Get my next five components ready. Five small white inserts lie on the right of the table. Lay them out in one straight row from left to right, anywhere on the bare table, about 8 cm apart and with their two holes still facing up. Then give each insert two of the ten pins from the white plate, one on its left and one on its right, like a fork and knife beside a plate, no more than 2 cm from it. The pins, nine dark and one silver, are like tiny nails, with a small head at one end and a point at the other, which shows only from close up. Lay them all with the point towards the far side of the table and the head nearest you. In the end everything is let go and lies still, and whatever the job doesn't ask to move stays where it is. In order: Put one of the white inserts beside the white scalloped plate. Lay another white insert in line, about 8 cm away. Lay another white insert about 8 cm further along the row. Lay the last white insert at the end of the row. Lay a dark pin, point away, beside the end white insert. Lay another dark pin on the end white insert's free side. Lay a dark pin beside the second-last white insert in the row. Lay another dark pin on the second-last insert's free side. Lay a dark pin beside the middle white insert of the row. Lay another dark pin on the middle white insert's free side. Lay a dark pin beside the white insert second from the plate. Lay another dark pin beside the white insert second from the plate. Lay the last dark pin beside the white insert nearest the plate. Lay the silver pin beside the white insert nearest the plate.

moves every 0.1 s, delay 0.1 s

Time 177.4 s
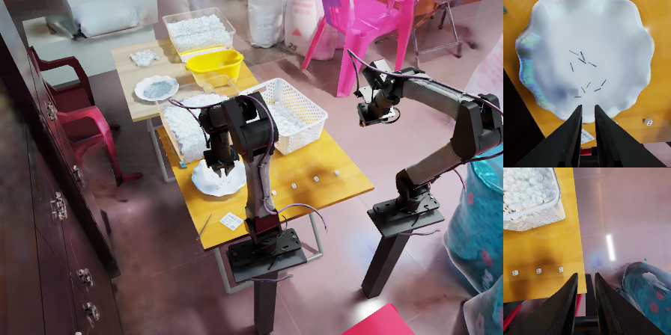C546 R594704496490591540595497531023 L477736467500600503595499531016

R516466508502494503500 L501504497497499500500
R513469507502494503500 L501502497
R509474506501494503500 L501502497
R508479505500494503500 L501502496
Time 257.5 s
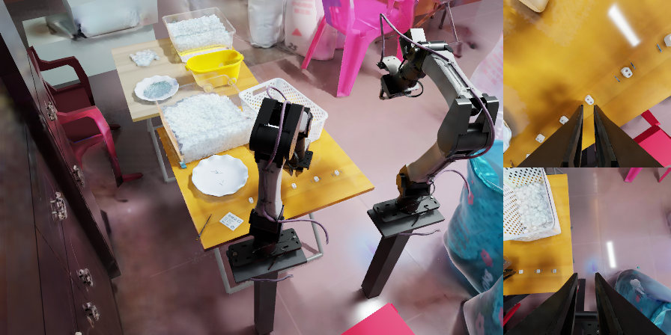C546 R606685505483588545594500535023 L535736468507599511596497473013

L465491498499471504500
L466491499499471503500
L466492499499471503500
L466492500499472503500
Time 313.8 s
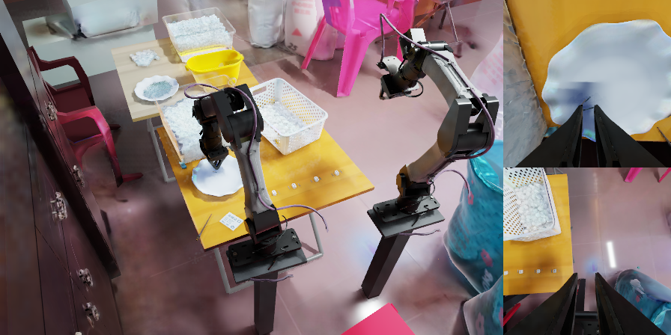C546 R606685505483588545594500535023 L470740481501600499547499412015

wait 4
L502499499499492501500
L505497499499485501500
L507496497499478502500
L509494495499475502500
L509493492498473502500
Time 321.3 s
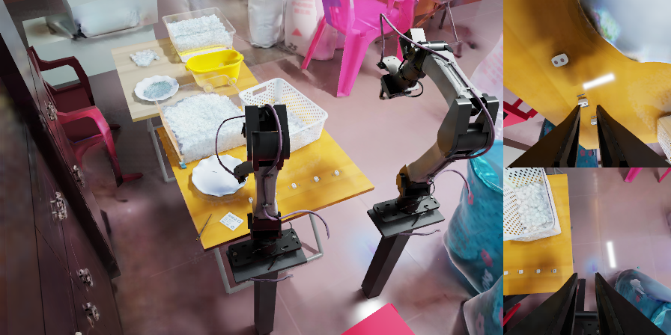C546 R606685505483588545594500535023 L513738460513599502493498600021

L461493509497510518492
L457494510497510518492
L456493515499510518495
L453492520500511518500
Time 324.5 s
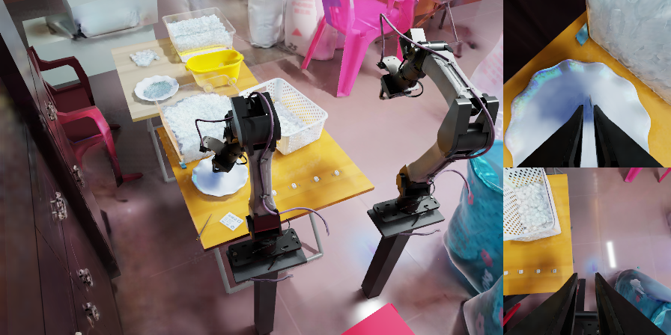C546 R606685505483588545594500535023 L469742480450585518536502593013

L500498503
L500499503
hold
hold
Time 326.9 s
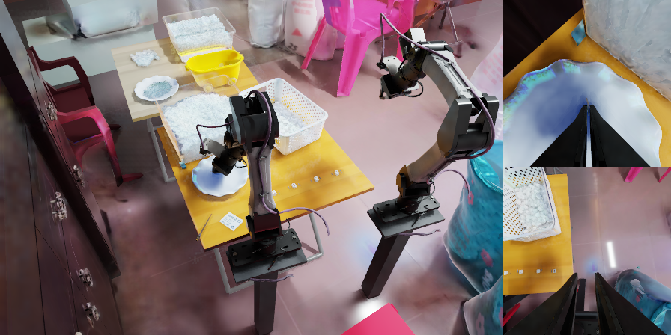C546 R606685505483588545594500535023 L468745481448583520537502593002

L503502499
L504502499
L503502499
L503494503502500498508
L502487508504500498500
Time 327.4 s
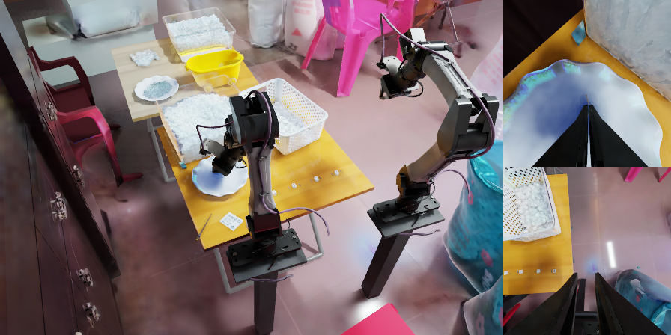C546 R606685505483588545594500535023 L468745481448583520537501593001

L502479511506500499500
L500471513507500500500
L498473510505499502500
L496476508503499503500
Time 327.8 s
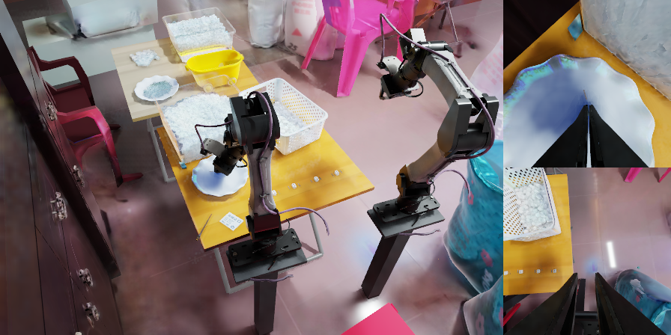C546 R606685505483588545594500535023 L470744481452585522539498592001

L495481505502498504500
L495484503500498504500
L494484502500498504500
L494483503501498504500
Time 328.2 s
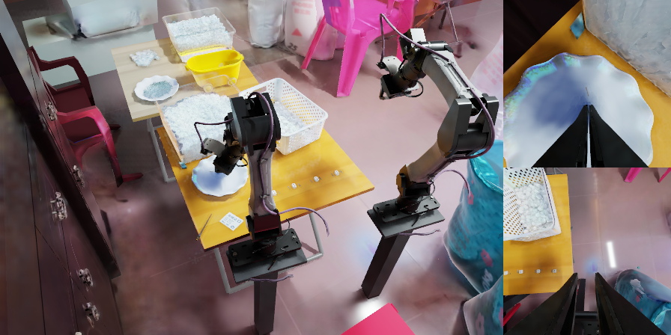C546 R606685505483588545594500535023 L471744479454586519539500592001

L493482506502498505500
L492481509504498505500
L492481511504498505500
L492480512505498505500
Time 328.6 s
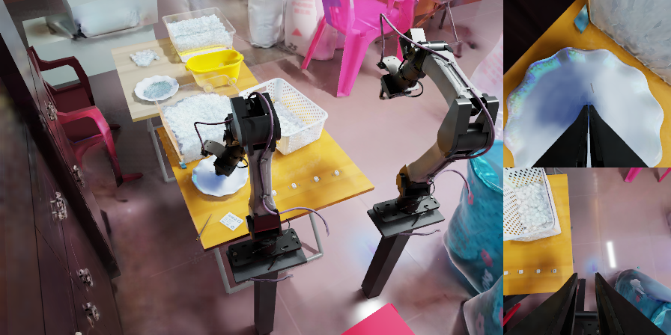C546 R606685505483588545594500535023 L471744478454587517539503592001

L492480512505498505500
L492482510505499505500
L494488505503499505500
L496495501501499503500
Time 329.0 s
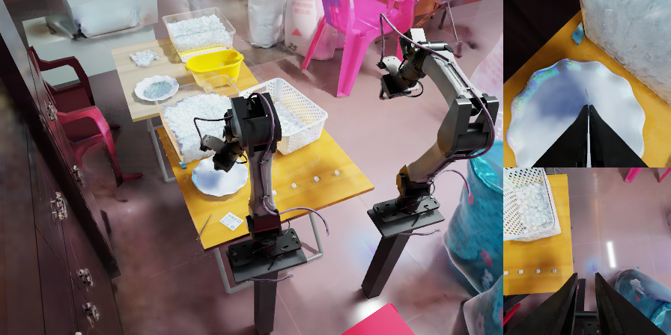C546 R606685505483588545594500535023 L470740480452586520539500592001

L498499501
hold
hold
hold
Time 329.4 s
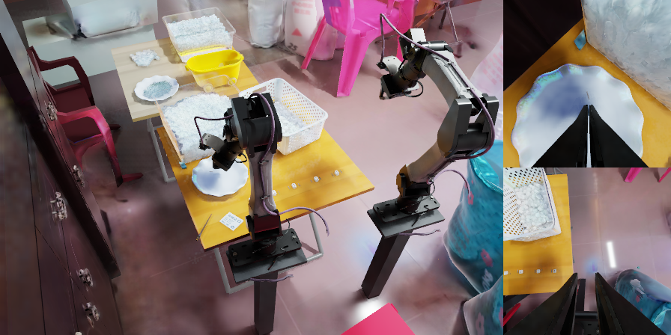C546 R606685505483588545594500535023 L469739480450584520538501593001

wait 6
L506496495498508498500
L513490490497515496500
L525488482496521494500
L535489473495525492500
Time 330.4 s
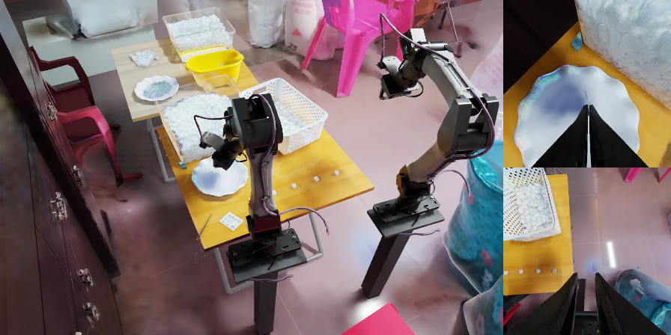C546 R606685505483588545594500535023 L470737480452585523543500590001

L534497473494522493500
L537504470492521493500
L540507468491521493500
L542507465491520493500
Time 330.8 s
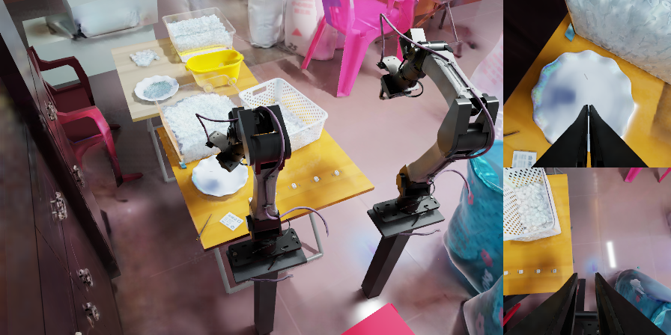C546 R606685505483588545594500535023 L478733474460587530559499581001

L542507463492521493500
L542508463492521493500
L539511463491520494500
L539513463490521494500
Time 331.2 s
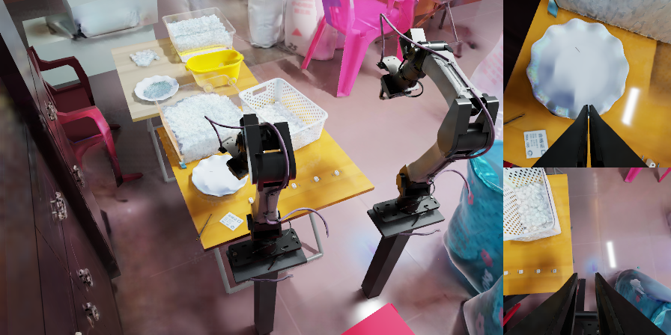C546 R606685505483588545594500535023 L490732465470589533573499568001

L538515463490522494500
L531515468491518494500
L526518471490519495500
L521521476490519495500
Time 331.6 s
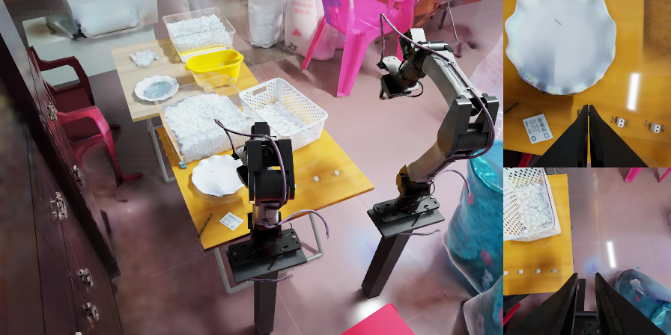C546 R606685505483588545594500535023 L499734458479592533584500554001

L520521478491519495500
L515521483493514496500
L511519488496510497500
L508517493497507497500
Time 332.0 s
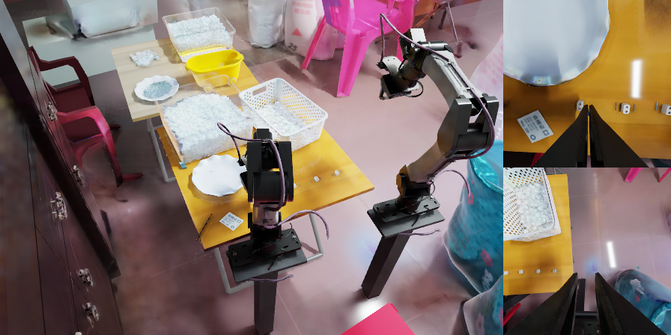C546 R606685505483588545594500535023 L503739453485595529590501543001

L506516494498505498500
L505515495498503498500
L504514494499503498500
L504514494498503498500
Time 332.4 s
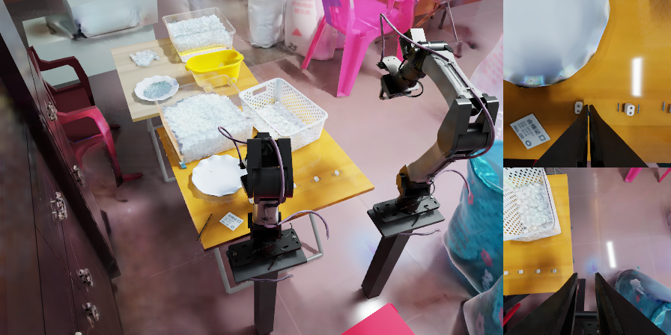C546 R606685505483588545594500535023 L503742453486595529591501541001

L503514494498503498500
L504512494498503498500
L504509493498503498500
L505507493498503497500
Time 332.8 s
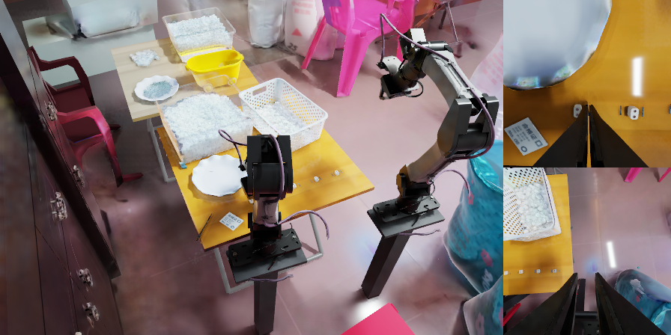C546 R606685505483588545594500535023 L503744453486595529592501540001

L505507493498503497500
L504507493498502498500
L504507492498502498500
L503506493498502498500
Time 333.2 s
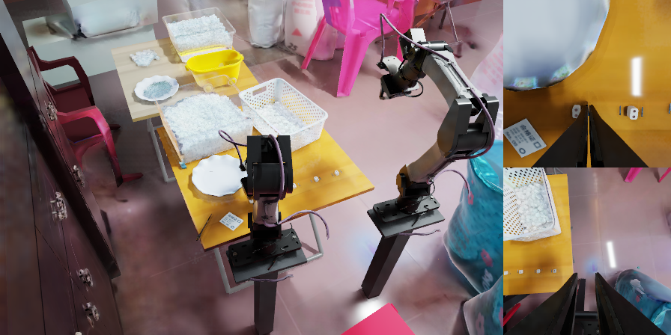C546 R606685505483588545594500535023 L504745453487595529592501540001

L503503496
L501501499
hold
hold
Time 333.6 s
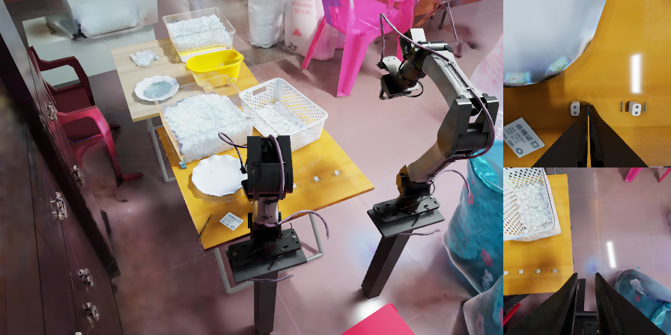C546 R606685505483588545594500535023 L505746451489595528593500538001

hold
hold
L500493506503499500514
L500486512506499500507
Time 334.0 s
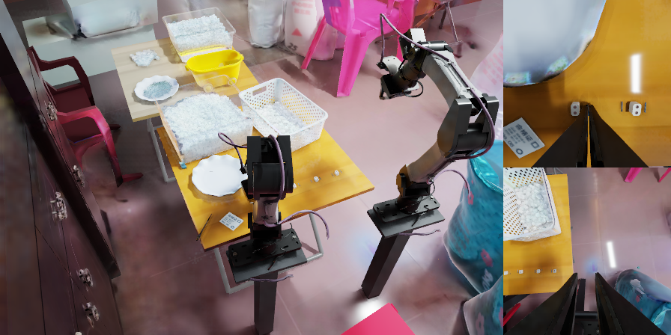C546 R606685505483588545594500535023 L504746451489595528593500538004

L501479516507500500500
L502473519508500500500
L502478510504500500500
L501487500499500500500
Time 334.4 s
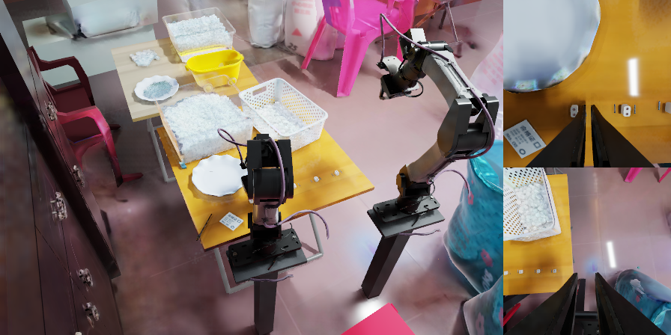C546 R606685505483588545594500535023 L504741455489594534593497538006

L496491492497492501500
L491490492497485502500
L481485505502478504500
L473483516505474505500
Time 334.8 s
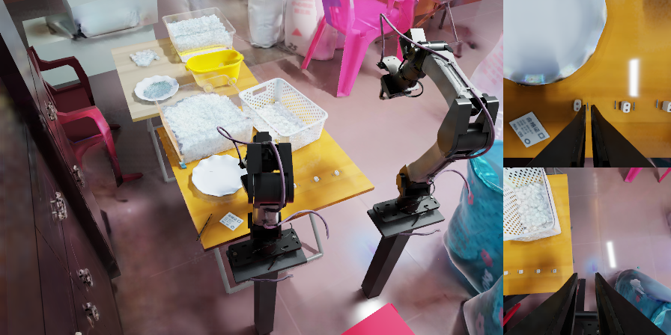C546 R606685505483588545594500535023 L503740453487594530590499543006

L465485525507472506506
L460487529507472507506
L468489525507479507500
L468489528508481507500
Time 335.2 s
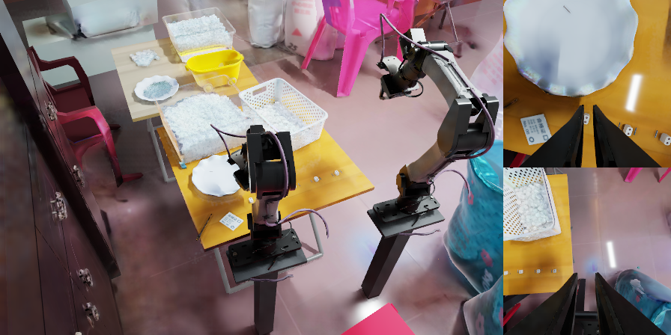C546 R606685505483588545594500535023 L495738458476593528577501564012

L465489530509480508500
L467491528507482507500
L465491531508481508500
L463491532508479509500
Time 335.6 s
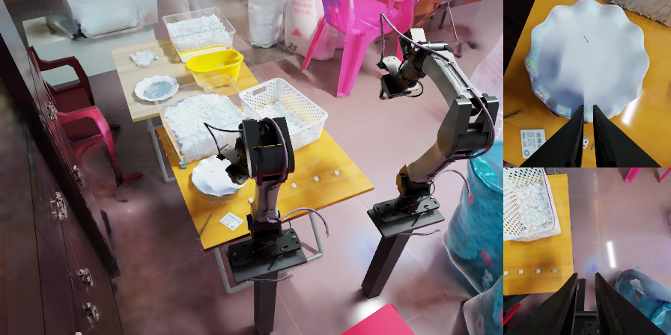C546 R606685505483588545594500535023 L486738464467590527565502576012

L467492528507481508500
L466493527507480509500
L467494525507480510500
L470496522506481509500
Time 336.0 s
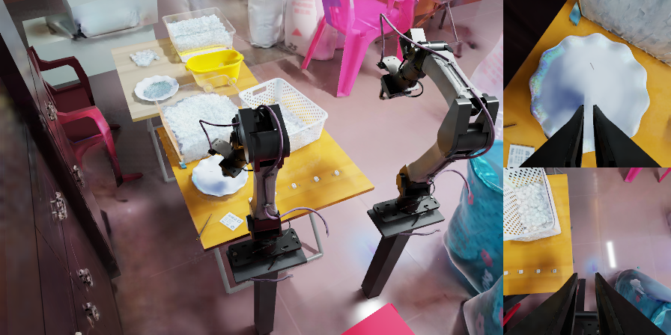C546 R606685505483588545594500535023 L478738472458587524552502586012

L473497519505481509500
L475496516505482509500
L477497515504483508500
L479497512504485508500
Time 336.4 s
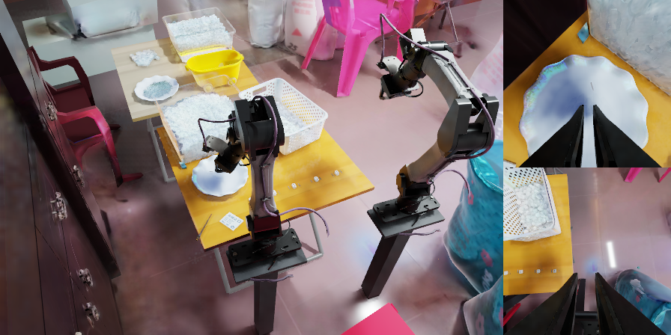C546 R606685505483588545594500535023 L472739478449584519538502592012

L484496508503488506500
L487497506502489506500
L489499505502489507500
L489501505501488507500
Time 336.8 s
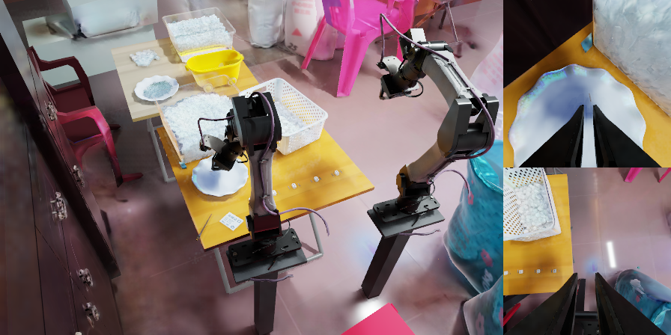C546 R606685505483588545594500535023 L468739480445582516529500596012

L490503504500488507500
L491502505501488507500
L492500504501490506500
L495498502500493505500
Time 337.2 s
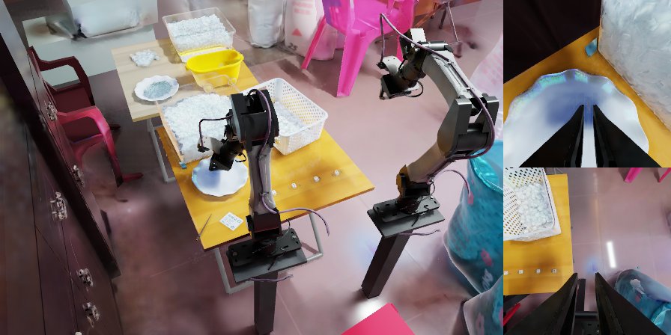C546 R606685505483588545594500535023 L466742482441580512519500598012

L497497501499495505500
L497497500499497504500
L498498500498498504500
L498498499498498503500
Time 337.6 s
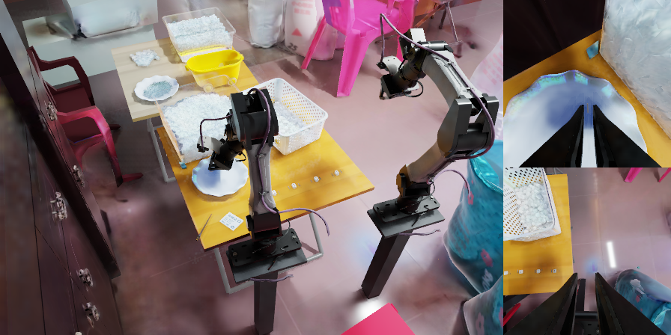C546 R606685505483588545594500535023 L465742482439579511516499599012

L498498499498498503500
L499498500499498503500
hold
hold
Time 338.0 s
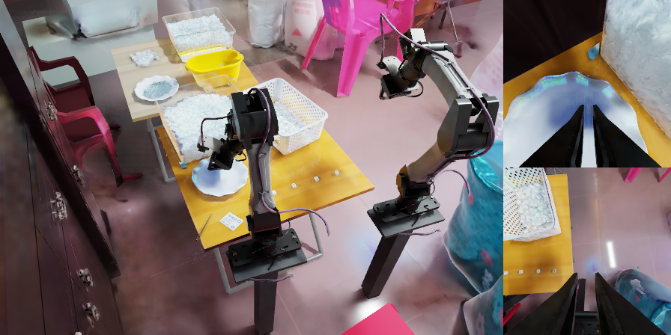C546 R606685505483588545594500535023 L465741482437577509515501599012

hold
hold
hold
hold
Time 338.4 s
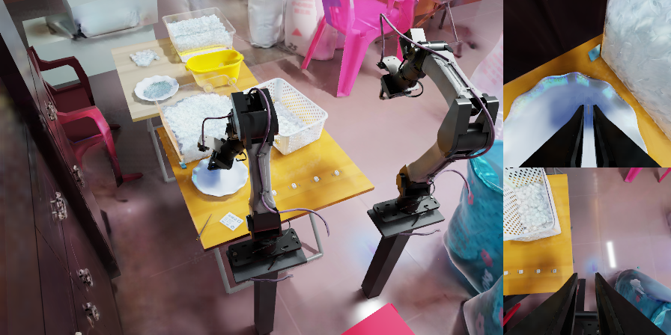C546 R606685505483588545594500535023 L465741482436577508514501599012

L499505499
L499509499500498500500
L499513498
L499514498500497500500
L499509499
L499505500
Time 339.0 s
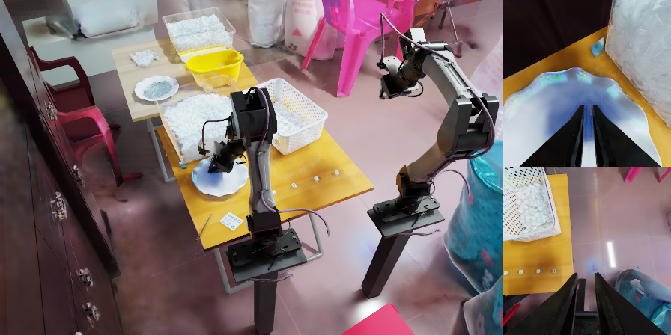C546 R606685505483588545594500535023 L465745481437577505512503599012

L499502501
L499502500
L499502500
L499502500
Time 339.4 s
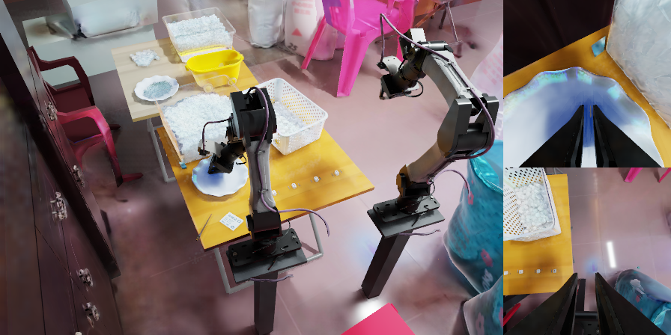C546 R606685505483588545594500535023 L464745481436577506511502599012

L500502499
L500502499
L501502498500500500495
L501502497499500500495
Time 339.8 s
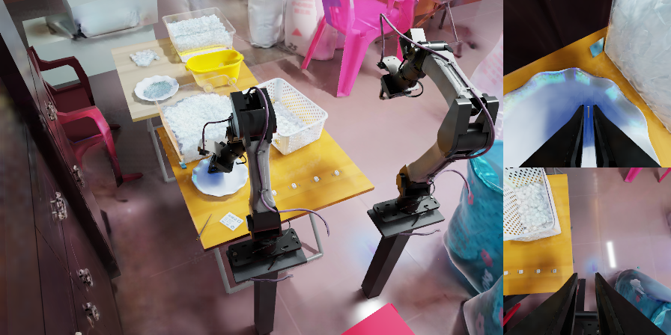C546 R606685505483588545594500535023 L464745482436576506511501599010

L501502497499500500495
L501502498
L501502498
L501502498
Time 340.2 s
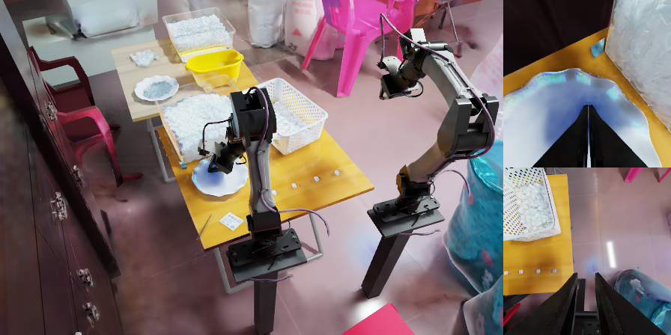C546 R606685505483588545594500535023 L464745482435576506511501599001

L501502498
L501495502502500499500
L501489505504500499500
L501481508505500499500
L501474511507500499500
L500474508505500499500
L500476506503500500500
L499480506
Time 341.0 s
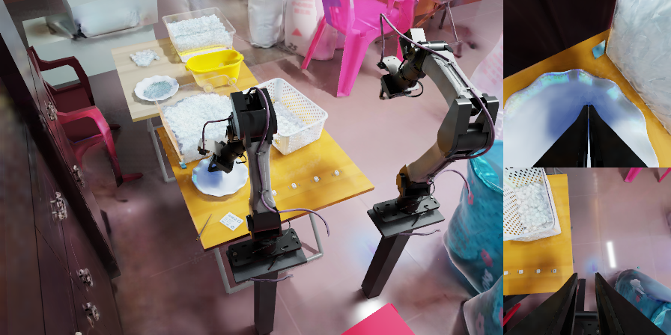C546 R606685505483588545594500535023 L464743481436576506510501599001

L500483504501500500500
L499484503500500500500
L499483505
L498483507503500501500
